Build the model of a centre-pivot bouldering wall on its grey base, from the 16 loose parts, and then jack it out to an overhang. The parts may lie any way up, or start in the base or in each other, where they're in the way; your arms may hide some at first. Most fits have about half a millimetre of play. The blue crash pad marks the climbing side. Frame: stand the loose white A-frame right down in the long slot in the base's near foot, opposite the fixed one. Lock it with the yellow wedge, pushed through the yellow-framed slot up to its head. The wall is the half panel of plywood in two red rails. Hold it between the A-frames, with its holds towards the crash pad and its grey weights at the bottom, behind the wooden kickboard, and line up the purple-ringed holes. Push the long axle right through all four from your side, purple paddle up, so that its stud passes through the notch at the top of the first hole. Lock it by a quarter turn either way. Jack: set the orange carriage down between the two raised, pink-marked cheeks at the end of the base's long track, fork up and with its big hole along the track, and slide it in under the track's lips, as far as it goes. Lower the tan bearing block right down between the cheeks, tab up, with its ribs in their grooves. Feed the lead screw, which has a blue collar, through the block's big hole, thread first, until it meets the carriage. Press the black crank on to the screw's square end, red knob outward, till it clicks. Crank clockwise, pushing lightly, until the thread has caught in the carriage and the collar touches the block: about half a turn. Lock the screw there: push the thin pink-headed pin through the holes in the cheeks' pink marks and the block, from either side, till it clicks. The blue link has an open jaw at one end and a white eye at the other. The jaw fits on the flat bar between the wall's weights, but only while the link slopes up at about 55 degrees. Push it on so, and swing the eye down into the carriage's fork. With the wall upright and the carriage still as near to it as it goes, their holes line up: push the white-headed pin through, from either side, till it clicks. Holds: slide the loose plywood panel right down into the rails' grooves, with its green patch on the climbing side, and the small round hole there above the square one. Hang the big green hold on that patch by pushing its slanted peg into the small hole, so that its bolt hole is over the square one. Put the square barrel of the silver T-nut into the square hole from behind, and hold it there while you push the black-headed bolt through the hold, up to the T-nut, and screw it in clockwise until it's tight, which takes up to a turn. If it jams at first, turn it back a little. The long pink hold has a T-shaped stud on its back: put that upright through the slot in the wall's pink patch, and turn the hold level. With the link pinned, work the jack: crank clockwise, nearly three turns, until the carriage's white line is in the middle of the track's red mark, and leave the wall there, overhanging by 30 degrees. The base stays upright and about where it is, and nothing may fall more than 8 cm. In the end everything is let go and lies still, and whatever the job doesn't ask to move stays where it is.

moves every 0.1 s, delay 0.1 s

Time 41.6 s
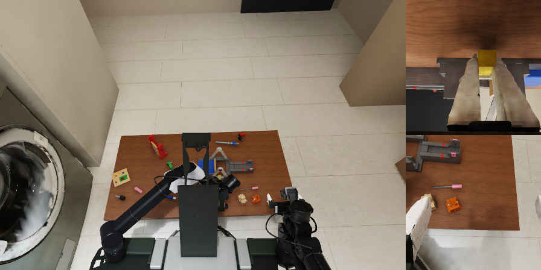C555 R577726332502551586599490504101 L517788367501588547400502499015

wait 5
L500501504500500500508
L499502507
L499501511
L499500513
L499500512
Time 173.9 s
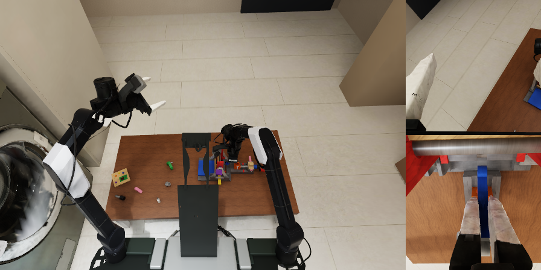C555 R532767394492600498506502600010 L460645395577525559552529419100

L527526447484521502500
L521524444485521502500
L517522443486521503500
L511518448488519504500
L508515453490517504500
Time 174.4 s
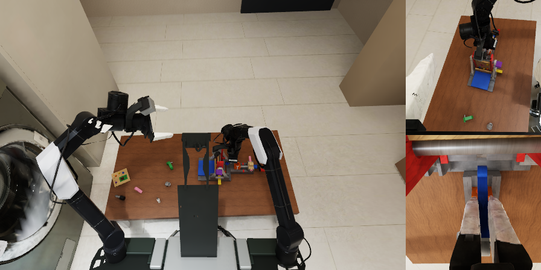C555 R532767394492600498506502600010 L469656368589540521519508402100

L504512464492514503500
L502509470494512503500
L501507480496508502500
L501504485498506501500
L500503491499503501500
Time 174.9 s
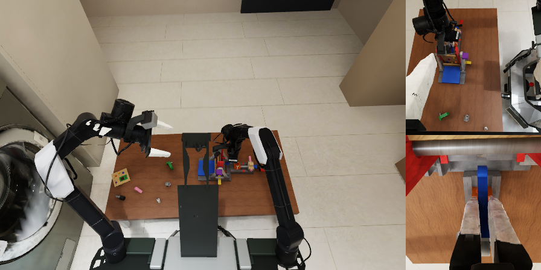C555 R532767394492600498506502600010 L470660355589545502502499400100

L500501495
L500501498
hold
L500502499
L500502499
hold
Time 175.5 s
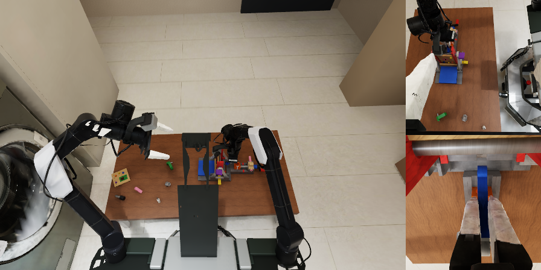C555 R532767394492600498506502600010 L469660354589545501501499400100

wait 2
R499497499501499496492
R499495498502499493492
R497495498501499496492
R498498498
R498502500
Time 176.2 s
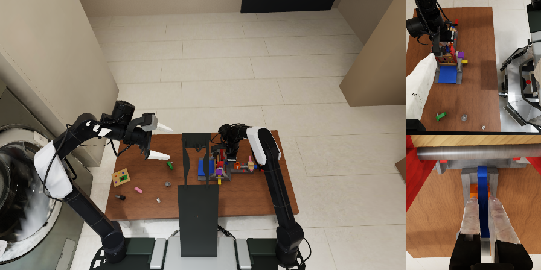C555 R532765395497600501505499600010 L469660354589545501501499400100

R496506500
R497505499
R499503499
hold
hold
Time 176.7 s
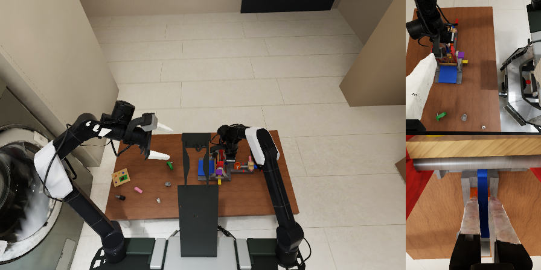C555 R531767395498600500506500600010 L469660354589545501501499400100

hold
R503497499
R506494498
R505495498
R502498499
R499503499
R497506499
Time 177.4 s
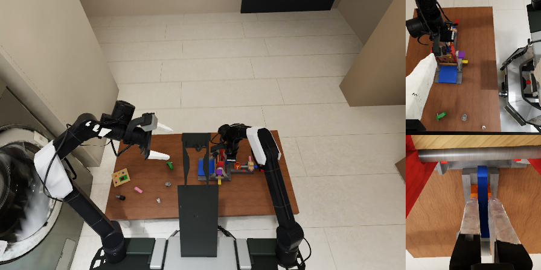C555 R532765394498600501506499600010 L469660354589545501501499400100

R497505500
R499503500
hold
hold
hold
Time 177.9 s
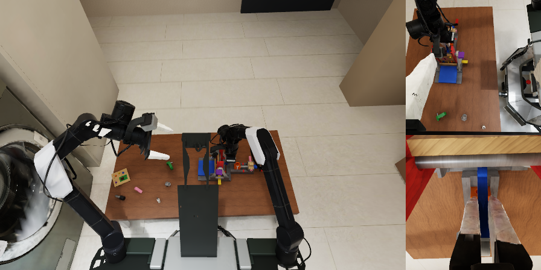C555 R531767394498600500506500600010 L469660354589545501501499400100

hold
R501501500500500501492
R501501500500500502492
R501503499500500503492
R501502500
R501502499500500503492
R500503499500499503492
R501503500500500503492
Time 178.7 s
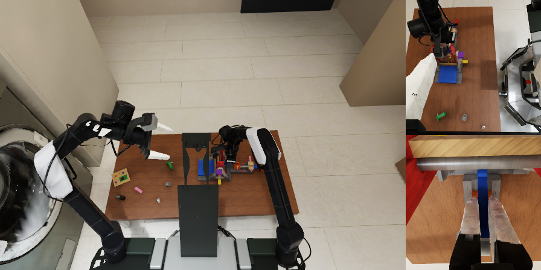C555 R531768394494600500505500600010 L469660354589545501501499400100

R501502500
R500503499
R497504498
R496504499
R497504500
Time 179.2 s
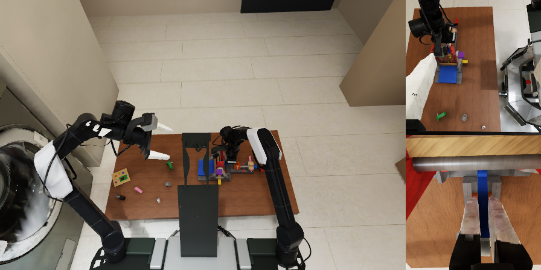C555 R531769394492600501506500600010 L469660354589545501501499400100

R496505500
R495505501
R496504500
R498502500
hold
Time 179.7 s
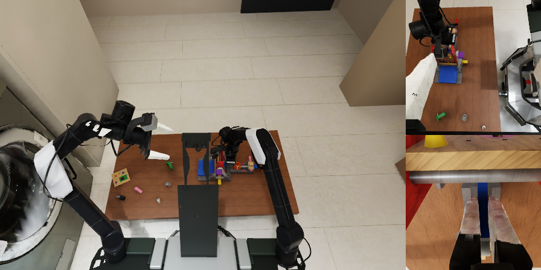C555 R530771394492600500505500600010 L469660354589545501501499400100

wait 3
R499503499500500501492
R499505499
R498505499499500502492
R497505499499500503492
R498504499
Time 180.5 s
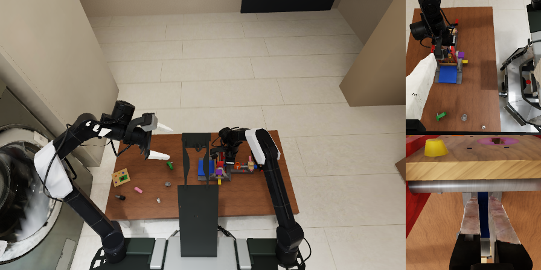C555 R529772394490599500506500600010 L469660354589545501501499400100

R499502499
hold
hold
R501500500499499504492
R502500501499499507492
R501500500499499510492
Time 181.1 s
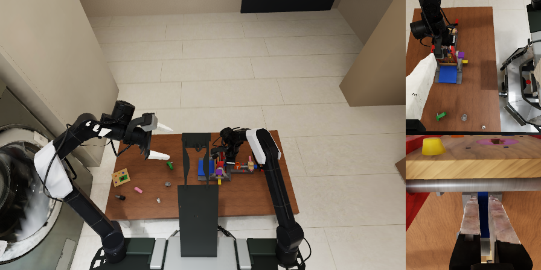C555 R529773394484599499505502600010 L469660354589545501501499400100

R503501500500499511492
R503501500500500512492
R503501500500500512492
R503502500500500511492
R503502500501500511492
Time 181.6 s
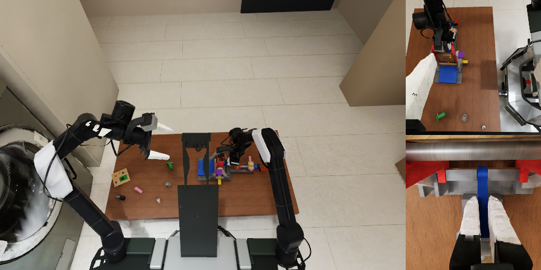C555 R530774394465594499504503600010 L469660354589545501501499400100

R502502500501500512492
R502502499500500512492
R502502499500500509492
R502502499501500508492
R501502499501500504492
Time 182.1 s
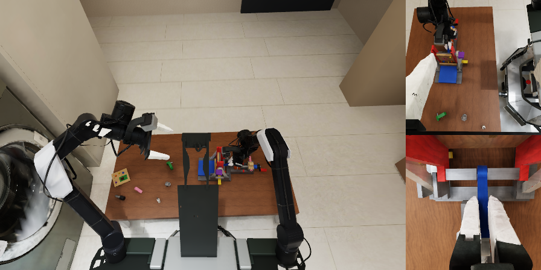C555 R531775394448586500504502600010 L469660354589545501501499400100

hold
hold
hold
R500500499500499502492
R501501500501500503492
R502502500501500504492
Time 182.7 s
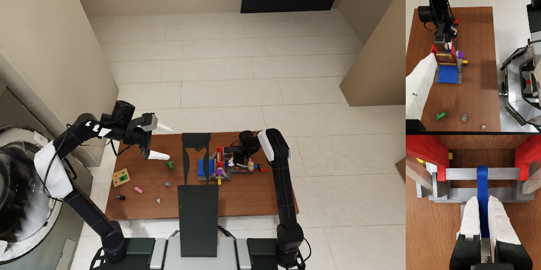C555 R531775394447585501504501600010 L469660354589545501501499400100

R502502500501499504492
R502502500500499505492
R502502500500500505492
R502502500500500505492
R502502500500500505492
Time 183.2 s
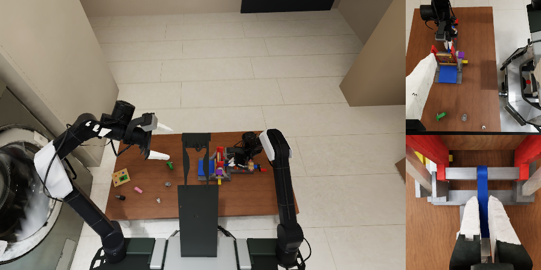C555 R532776394439580502503500600010 L469660354589545501501499400100

R502502500500500506492
R502502500500500505492
R502502500500500504492
R502502500501500503492
hold
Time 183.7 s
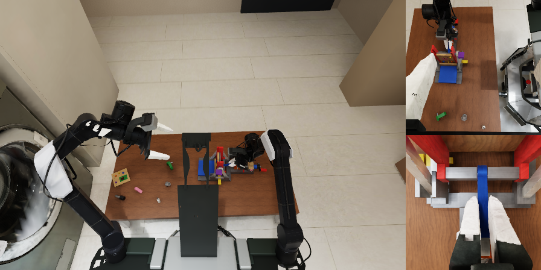C555 R532777394433575502503500600010 L469660354589545501501499400100

hold
hold
hold
R500501500500500502492
R500501500500500503492
R500501500500500504492
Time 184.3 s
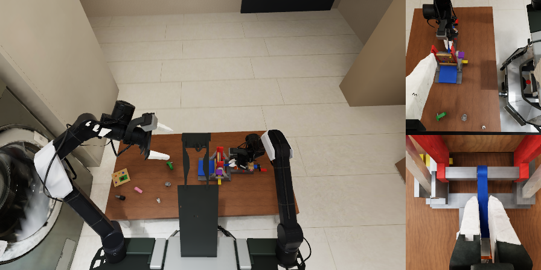C555 R532777394431573502503500600010 L469660354589545501501499400100

R501502500501500505492
R501502500501500506492
R501501501500500505492
R501501501500500504492
R501502500500500503492
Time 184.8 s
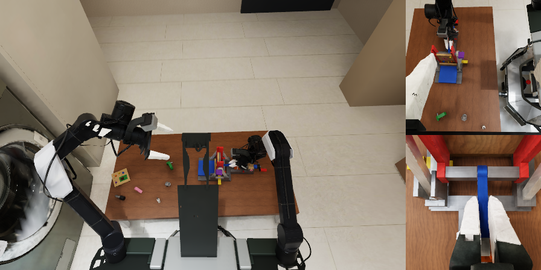C555 R532778394425566503503499600010 L469660354589545501501499400100

hold
hold
hold
hold
R501500500500500501516
R501500500500500501516
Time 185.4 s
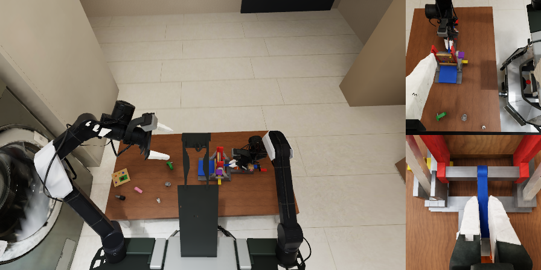C555 R532778394424565503503499600013 L469660354589545501501499400100

R500500500500500500511
R500498501
R505493501
R510488501
R518481502
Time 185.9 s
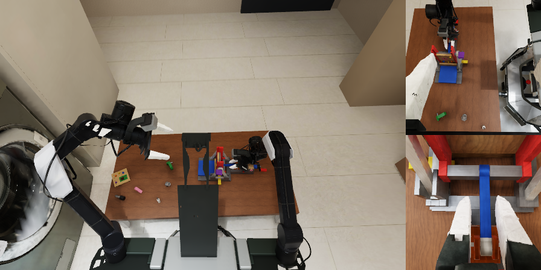C555 R534777394424565502502500600024 L469660354589545501501499400100

R523476503
R518463511
R510451517
R498436519
R490428516503500500500
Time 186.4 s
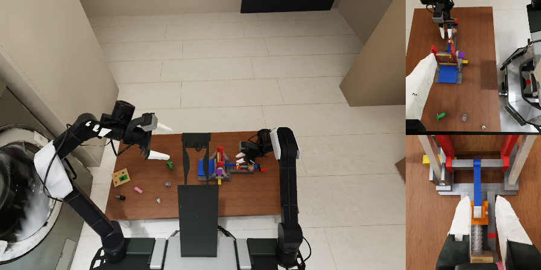C555 R540762396424565501503501600024 L469660354589545501501499400100

R478426508503498501516
R470428502504496502516
R456442493504495504508
R446454487504495505500
R436471481503495506500
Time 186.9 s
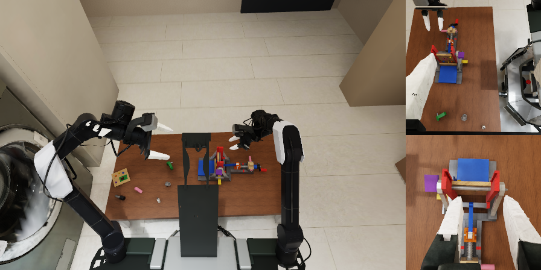C555 R523728397422562500498497600039 L469660354589545501501499400100

R432484478502496507500
R431495473502496509500
R432500469501497510500
R434505465500498510500
R435508463499498510500
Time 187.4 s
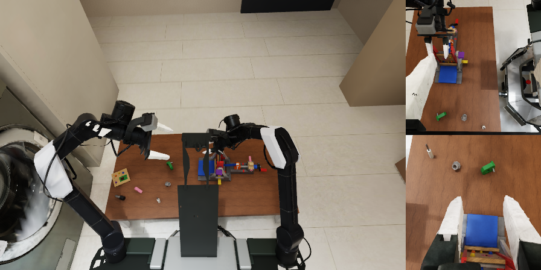C555 R490725386413550501496493600039 L469660354589545501501499400100

R438515460497498510500
R441519458497498510500
R446530458497498509500
R449537459497498508500
R457550462496498506500
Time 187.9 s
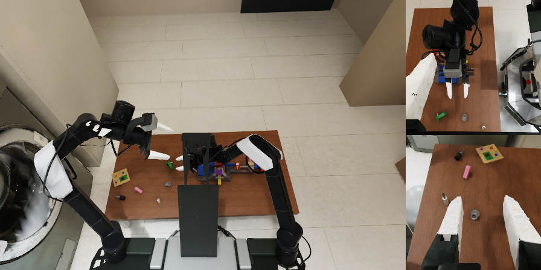C555 R461735369406533498496495600039 L469660354589545501501499400100

R463557464496499505500
R472565470497499503500
R478568474497499503500
R485566479498499502500
R489562481
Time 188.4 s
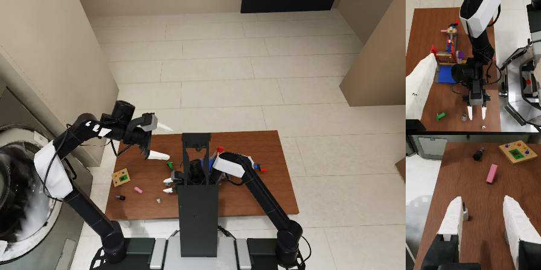C555 R447765354404526495494499600039 L469660354589545501501499400100

R493551488499501501500
R493540491
R493526495
R492515497
R494504500
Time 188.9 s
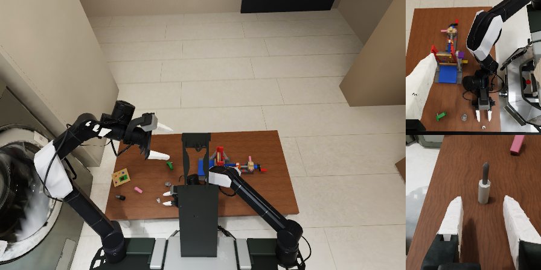C555 R444784349404526495495500600039 L469660354589545501501499400100

R497499502
R499498502
R499498502
R499498502
R499498502
R499498502
hold
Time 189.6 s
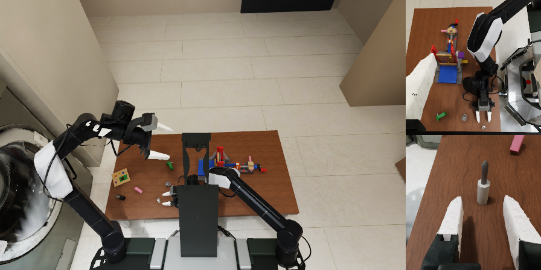C555 R443784350403526495495500600039 L469660354589545501501499400100

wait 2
R500501499500504500500
R499501498500508500500
R498502494500511500500
R497505490499514499500
R495506491499511499500
R492506492500507500500
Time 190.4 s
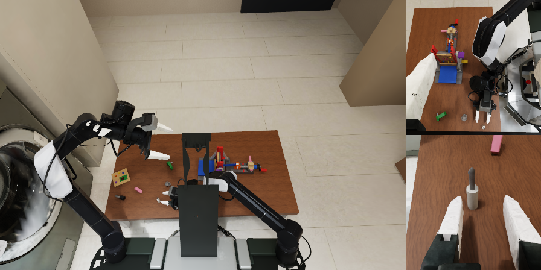C555 R442784350405525516516500599039 L469660354589545501501499400100

R489508498500504500500
R487510500
R488509501
R490508500
R494504499500500500461
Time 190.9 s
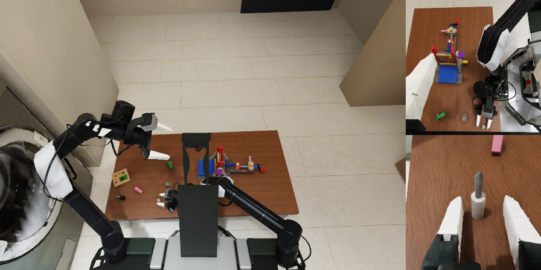C555 R437787351405525520520499598039 L469660354589545501501499400100

R498502499500500500461
R500501498500500500477
R500501498500500500489
R500502498500500499489
R500502498499500499489
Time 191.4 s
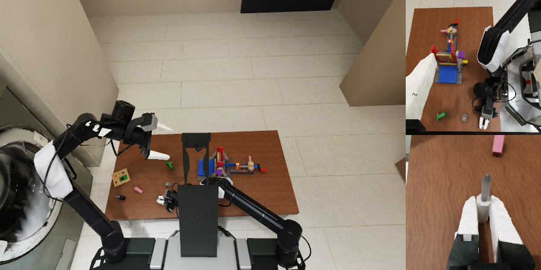C555 R436787351405524520521499598012 L469660354589545501501499400100

R500502498
hold
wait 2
R500493500
R500486500
R500474502
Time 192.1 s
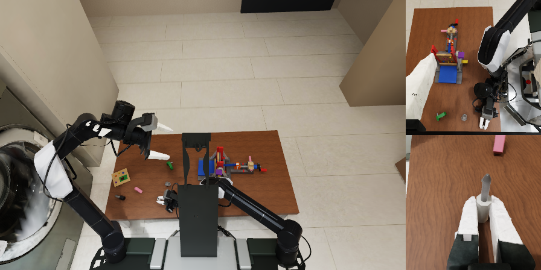C555 R436786350405526520521500598012 L469660354589545501501499400100

R500462506
R506452517494502497490
R512448525488504493490
R523447535485507491490
R533450538482508490490
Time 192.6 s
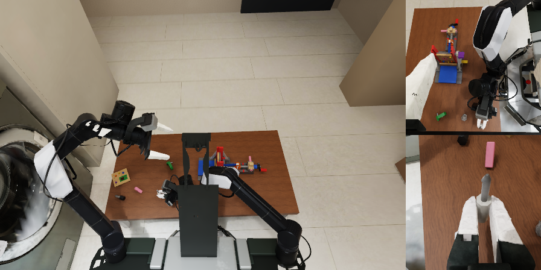C555 R441767357409538519526514596012 L469660354589545501501499400100

R543459532481508488490
R549465530482509487490
R554470523483510487490
R557473519484510487490
R560478513484510487490
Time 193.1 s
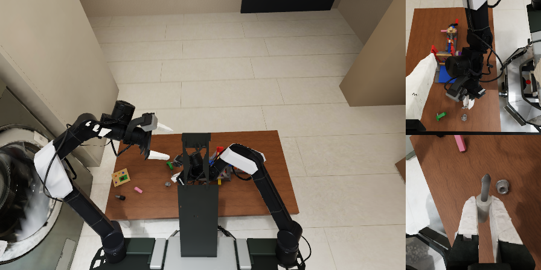C555 R465753367424563513545537581012 L469660354589545501501499400100

R562482511484511487490
R562486507484512487490
R562488506484513486490
R563492501484513486490
R562495499485513487490
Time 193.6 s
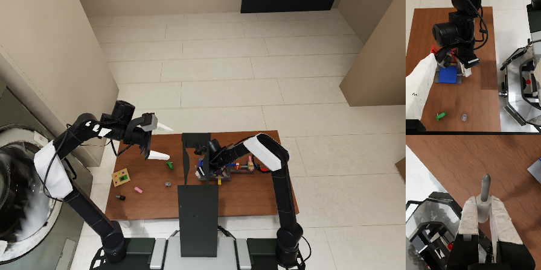C555 R495748367444583504570545556012 L469660354589545501501499400100

R561498498484514487490
R561501496483515486490
R558507496483516486490
R556511497483517486490
R551525501484516487490
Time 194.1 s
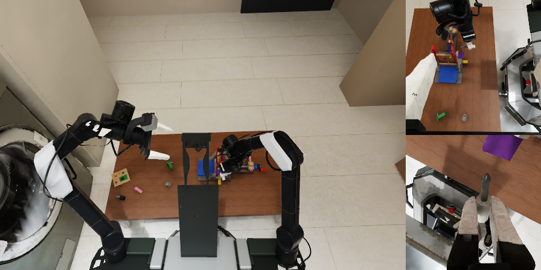C555 R525750363465593488590537521012 L469660354589545501501499400100

R545537506485515489490
R533549512488512492490
R525554517492508494490
R515547520496505497490
R510538521498503499490
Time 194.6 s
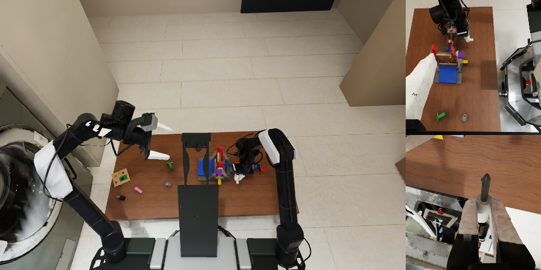C555 R539770367474593476596527500012 L469660354589545501501499400100

R506522519
R504511517
R502502515
R501499513
R501499511
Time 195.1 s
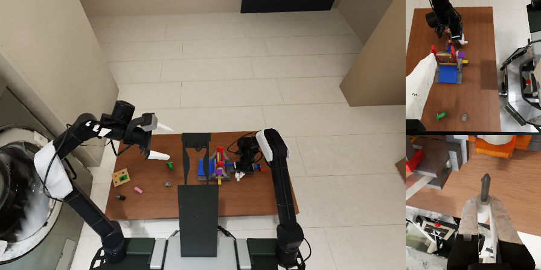C555 R542778375474593476596526498012 L469660354589545501501499400100

R501499509
R501499505
R501499503
hold
hold
